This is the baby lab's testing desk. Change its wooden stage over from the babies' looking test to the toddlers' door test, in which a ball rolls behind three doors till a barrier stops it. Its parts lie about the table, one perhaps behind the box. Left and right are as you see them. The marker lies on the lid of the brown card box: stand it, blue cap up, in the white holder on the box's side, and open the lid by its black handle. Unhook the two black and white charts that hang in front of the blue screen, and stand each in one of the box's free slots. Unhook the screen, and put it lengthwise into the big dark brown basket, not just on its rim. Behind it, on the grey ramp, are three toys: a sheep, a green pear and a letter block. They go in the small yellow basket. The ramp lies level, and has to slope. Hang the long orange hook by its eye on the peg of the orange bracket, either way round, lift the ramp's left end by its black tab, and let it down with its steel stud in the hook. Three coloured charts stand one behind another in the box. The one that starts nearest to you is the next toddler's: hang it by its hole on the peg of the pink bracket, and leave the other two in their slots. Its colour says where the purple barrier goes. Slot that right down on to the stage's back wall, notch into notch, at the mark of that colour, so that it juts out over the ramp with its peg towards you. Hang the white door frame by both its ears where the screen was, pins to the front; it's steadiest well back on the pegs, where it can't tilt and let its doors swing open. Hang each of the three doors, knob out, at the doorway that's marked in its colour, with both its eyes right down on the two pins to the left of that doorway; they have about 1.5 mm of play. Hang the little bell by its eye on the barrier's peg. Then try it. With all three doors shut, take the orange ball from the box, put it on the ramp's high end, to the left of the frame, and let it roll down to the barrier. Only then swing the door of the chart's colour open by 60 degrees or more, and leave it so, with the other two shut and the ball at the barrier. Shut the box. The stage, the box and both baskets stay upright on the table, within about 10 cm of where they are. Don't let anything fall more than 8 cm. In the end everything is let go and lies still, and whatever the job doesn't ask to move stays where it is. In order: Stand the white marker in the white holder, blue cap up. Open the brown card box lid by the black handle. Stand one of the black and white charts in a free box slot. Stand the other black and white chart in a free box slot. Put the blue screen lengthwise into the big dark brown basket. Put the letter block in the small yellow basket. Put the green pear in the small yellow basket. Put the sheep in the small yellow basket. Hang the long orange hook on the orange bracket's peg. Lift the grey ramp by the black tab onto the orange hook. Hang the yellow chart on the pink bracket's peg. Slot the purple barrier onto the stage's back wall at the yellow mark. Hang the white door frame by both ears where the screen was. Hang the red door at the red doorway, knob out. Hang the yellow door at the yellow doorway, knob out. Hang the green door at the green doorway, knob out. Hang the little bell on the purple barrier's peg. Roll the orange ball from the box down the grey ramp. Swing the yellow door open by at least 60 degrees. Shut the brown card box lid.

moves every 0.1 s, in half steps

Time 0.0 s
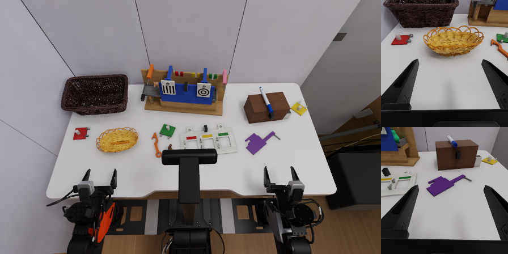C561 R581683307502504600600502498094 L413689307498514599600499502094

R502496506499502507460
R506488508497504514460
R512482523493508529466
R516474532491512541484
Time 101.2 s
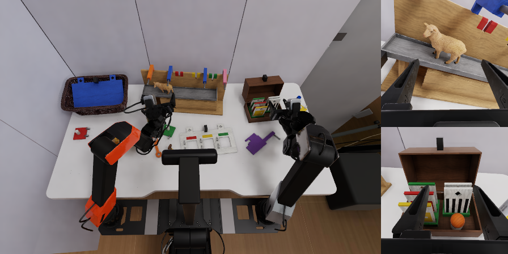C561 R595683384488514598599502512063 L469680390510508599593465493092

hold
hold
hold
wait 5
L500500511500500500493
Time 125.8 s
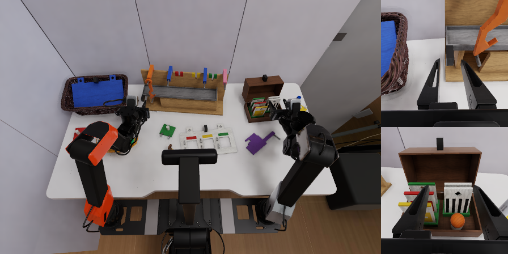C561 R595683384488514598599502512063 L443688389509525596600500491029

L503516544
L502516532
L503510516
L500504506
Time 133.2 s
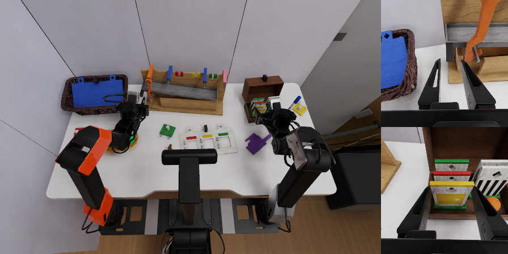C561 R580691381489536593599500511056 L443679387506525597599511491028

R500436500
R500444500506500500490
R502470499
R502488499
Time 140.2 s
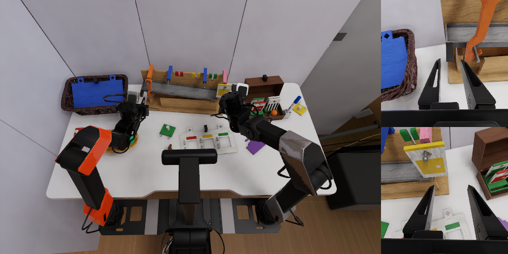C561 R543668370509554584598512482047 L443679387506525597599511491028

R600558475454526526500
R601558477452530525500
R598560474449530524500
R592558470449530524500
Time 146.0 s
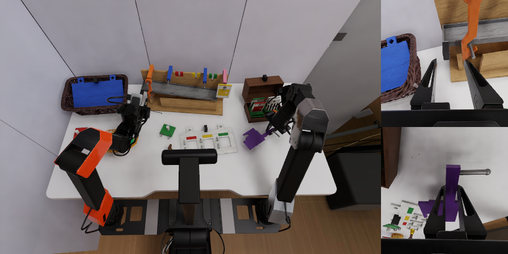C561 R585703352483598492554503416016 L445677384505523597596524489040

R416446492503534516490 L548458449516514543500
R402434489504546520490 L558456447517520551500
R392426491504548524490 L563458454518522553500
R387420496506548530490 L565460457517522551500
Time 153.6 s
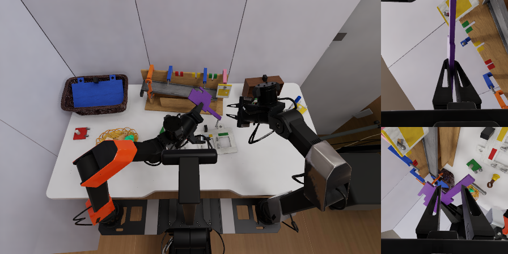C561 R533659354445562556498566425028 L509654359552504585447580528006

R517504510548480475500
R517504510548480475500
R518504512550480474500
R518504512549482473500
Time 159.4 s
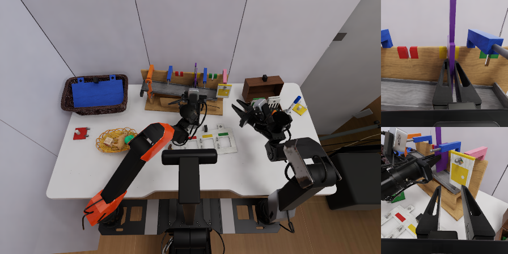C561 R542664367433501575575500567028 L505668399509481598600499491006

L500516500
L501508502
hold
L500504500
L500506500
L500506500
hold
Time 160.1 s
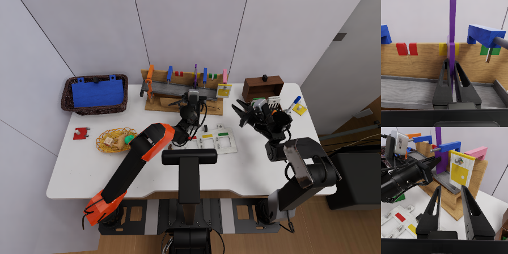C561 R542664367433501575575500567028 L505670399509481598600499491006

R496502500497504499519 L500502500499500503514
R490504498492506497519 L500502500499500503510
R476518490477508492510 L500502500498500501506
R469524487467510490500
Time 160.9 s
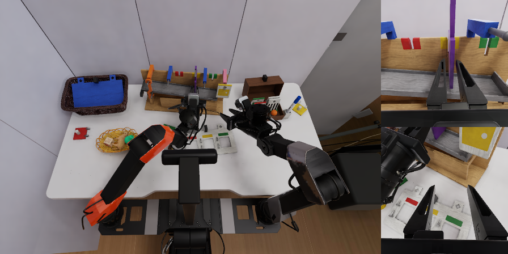C561 R534676364449543574585515550046 L504671395509483598600501492015

R450526489448512481500 L496488419495502504500
R452530490449514478500 L492484425496500502500
R452530490450514475500 L481484445494502502500
R454532489450516474500 L476484458493506503500
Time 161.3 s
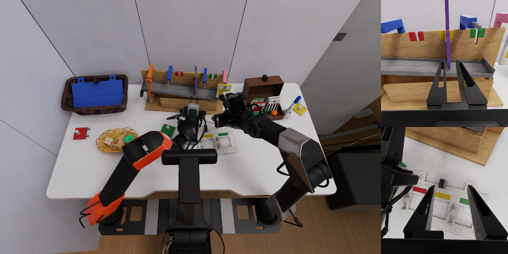C561 R525682361468576556594518530046 L502671380511489599599505489015

R458534487450516474500 L441474473489506500500
R460538487449516472500 L414468478486506502500
R469542489457514475500 L380456479484506503500
R475546493467510479500 L367448474485508500500
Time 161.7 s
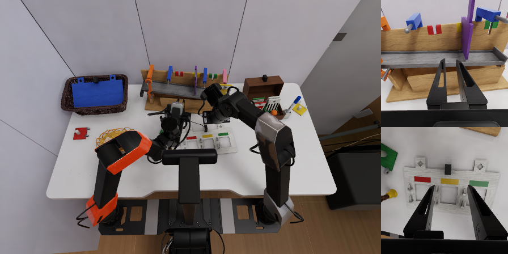C561 R520687357486594532598510515046 L486669376518502598598507482015

R487550499479506485500 L357448469486506497500
R490550507489502494500 L358450467488506497500
R495542504494500496500 L360458462488504498500
R495530504 L360462457490502498500
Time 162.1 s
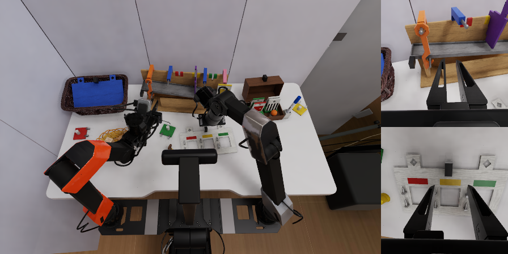C561 R518695358492597525599505513046 L460665371523514596597505476015

R497514503 L364466447492500497500
R500504500 L366470440493496499500
L373472430496494500500
L376472427496492500500
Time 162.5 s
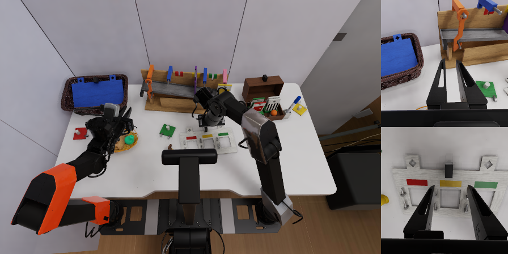C561 R518696358492597524599505513046 L435663360523522595597503476015

L383470424498492501500
L388464426499490503500
L409462439500488500500
L425462451501488497500
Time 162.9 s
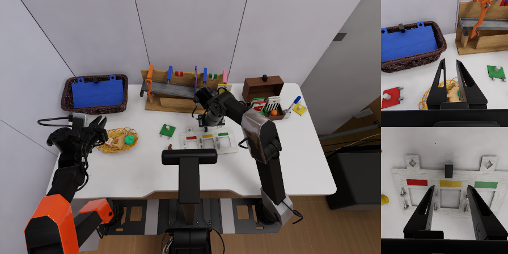C561 R518696358492597524599505513046 L416659347519527595598501480015

L452470468502492499500
L466480482502494499500
L488488492
L492494497
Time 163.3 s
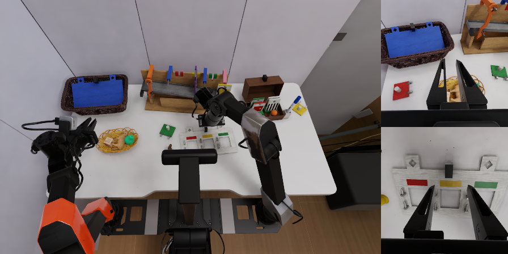C561 R518696358492597524599505513046 L410656344516526595599500484015

L499496498
L502496499
L502496499
L502496499
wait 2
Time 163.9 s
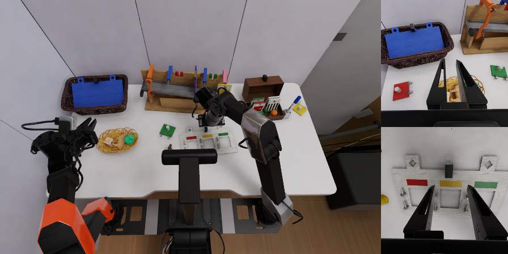C561 R518696358492597524599505513046 L410656344516526595599500483015

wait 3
R497510503496500500491
R496518506494500496490
R495540513488500492494
R494560518482502488500
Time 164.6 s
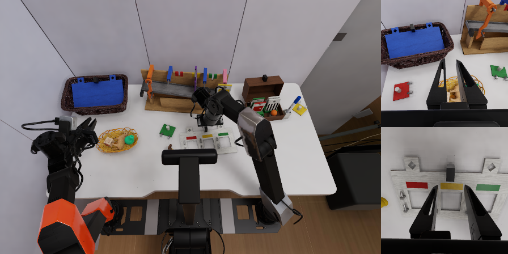C561 R517700360494598520599503512037 L410656344516526595599500483015

R496564517485502489500
R497562512491500493500
R500548504
R502532504
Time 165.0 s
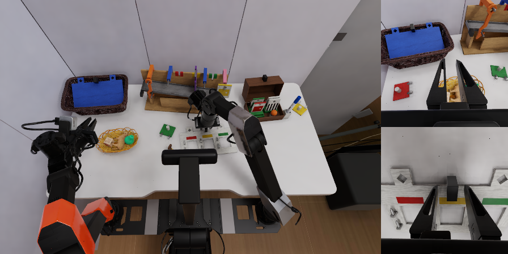C561 R516710362498599515599500512037 L410656344516526595599500483015

R501516502
R501506502
R501502502500500500464
R501502502500500500464
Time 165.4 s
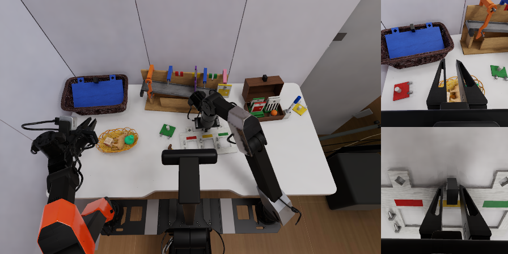C561 R516711362498599515599500512018 L410656344516526595599500483015

R502502499500500500479
R502500499500500500487
R500500500500500500487
R500500500500500500487
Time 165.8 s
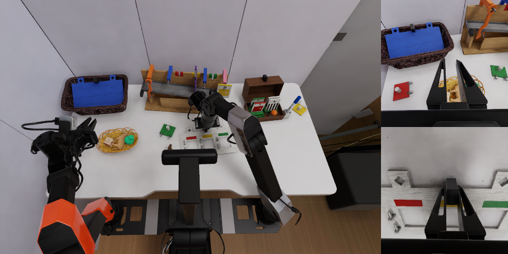C561 R516711362498599515599500512014 L410656344516526595599500483015

R500490500
R500480500
R498460501
R496444500
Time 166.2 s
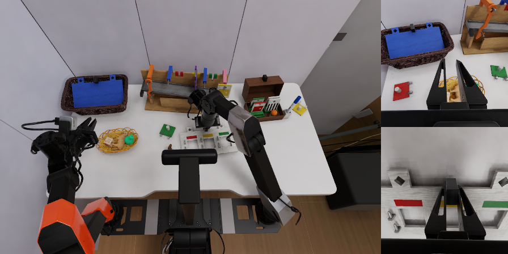C561 R516707362499599514599499512014 L410656344516526595599500483015

R494452502
R496466502
R498484501
R497494499
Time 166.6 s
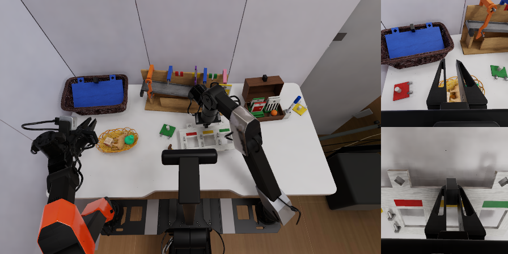C561 R516701362498599515599500512014 L410656344516526595599500483015

hold
R499496498
R499494498
R499496498
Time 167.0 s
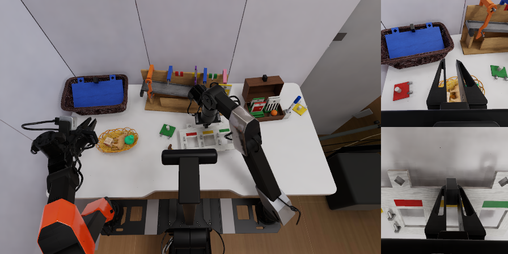C561 R516702362499599515599500512014 L410656344516526595599500483015

R499496498
hold
hold
hold
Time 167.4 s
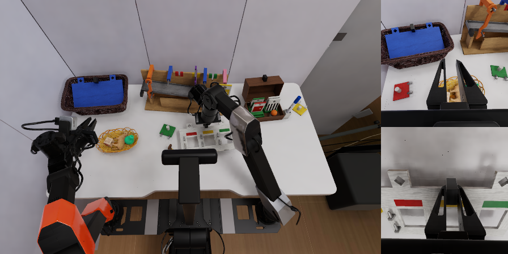C561 R516701362498599515599500512014 L410656344516526595599500483015

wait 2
R498490494504500498490
R498482490507498497490
R491460473514496496490
R486444462518494497490
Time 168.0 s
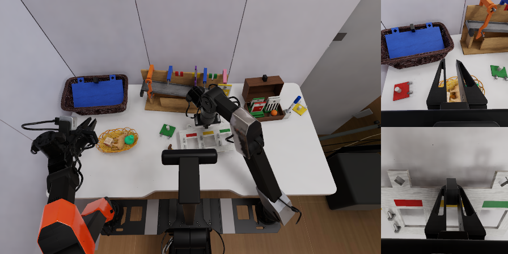C561 R515698359502598520599495513014 L410656344516526595599500483015

R479422450527490497490
R478410448533490497490
R474406454538490503490
R471408467543490510490
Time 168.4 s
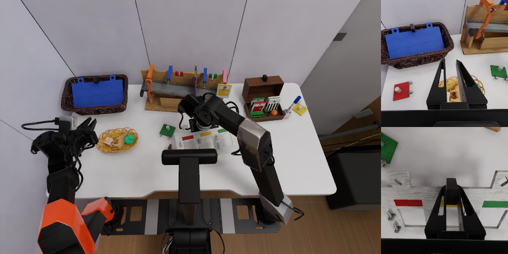C561 R510682351502590543598490518014 L410656344516526595599500483015

R471416488547492513490
R467422503546494517490
R460428528550498520490
R455432543553500523490
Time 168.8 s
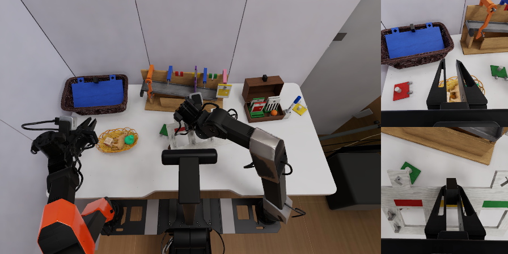C561 R503668354491570571598495518014 L410656344516526595599500483015

R455446558556504520490
R459456567556506513490
R465472561552508506490
R472484551552512500490
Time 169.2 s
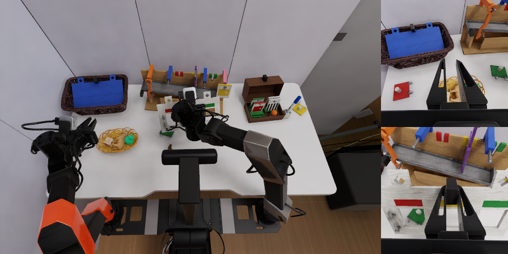C561 R495657366491535593599496512014 L410656344516526595599500483015

R477502534548516495490
R480514519545518494490
R484528520540516496490
R490534528538516503490
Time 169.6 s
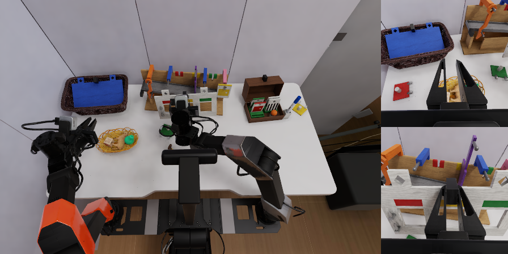C561 R492657371502504600600491499014 L410656344516526595599500483015

R501536539536514509490
R509538546533510510490
R513536540523508508490
R507530527512506503490
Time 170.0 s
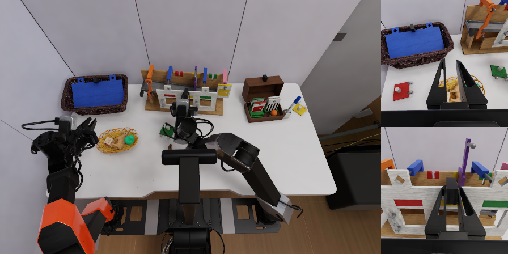C561 R494661378509485599600497491014 L410656344516526595599500483015

R501516513507502501490
R500504506
hold
R502496504
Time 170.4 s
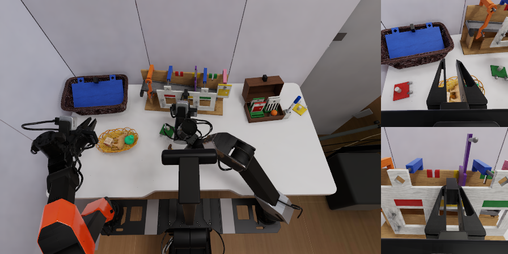C561 R493662378509483598600498491014 L410656344516526595599500483015

R502496504
R502496504
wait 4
R500502504498500501490
R497502508496500502490
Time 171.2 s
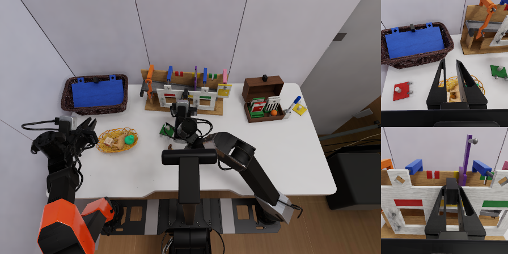C561 R493662379509484598600499491014 L410656344516526595599500483015

R496504510
R498502510497498503490
R498502512
R502500514
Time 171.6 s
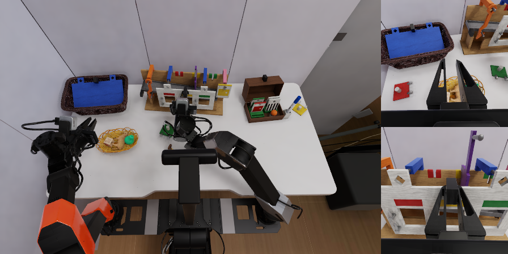C561 R493663381508485599600500492014 L410656344516526595599500483015

R503498518
R502502521
R502504525
R501504528
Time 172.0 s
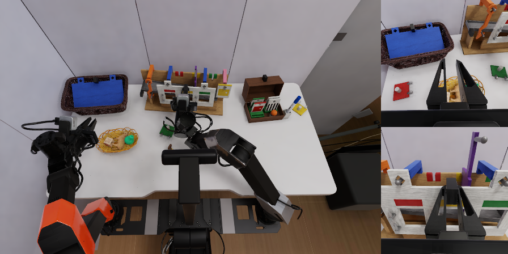C561 R493662386508485599600500492014 L410656344516526595599500483015

R503502527
R503504523
R501506513
R499510503
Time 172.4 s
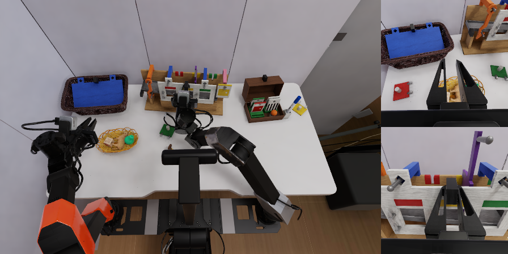C561 R494662389509485599600500491014 L410656344516526595599500483015

R498510501
R500506500
R500506500
R498506501
R498504501
R500504500
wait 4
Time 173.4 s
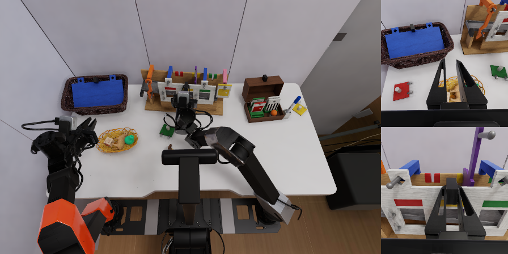C561 R494663389508485599600500492014 L410656344516526595599500483015

hold
hold
R500500500499500498515 L492504501497494493532
R500500500499500498515 L486510502495490487532
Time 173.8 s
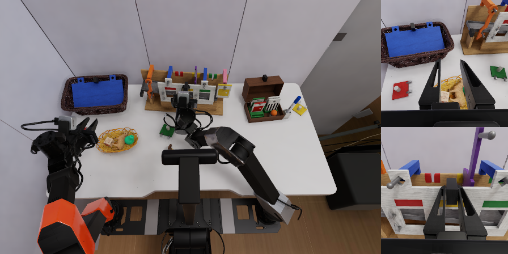C561 R494663389508485599600500492021 L409656344515526595599497485035

R500500500500502500512 L477514501490480472519
L468518501488472457500
R498500490 L462520503489470453500
R498498479 L458522503488468451500
